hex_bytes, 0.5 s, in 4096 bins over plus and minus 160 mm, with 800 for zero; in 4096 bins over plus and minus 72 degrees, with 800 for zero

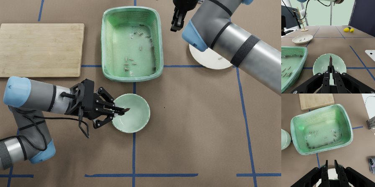R 124 657 495, -11 99 0, 19 2 98, 26. L -59 717 204, 82 58 -1, -1 0 -100, 11. Camera 796, 1 94 35, 100 -1 0

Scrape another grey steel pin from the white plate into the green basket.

2D6A02A767B77B492AD17800800800800800800FF4
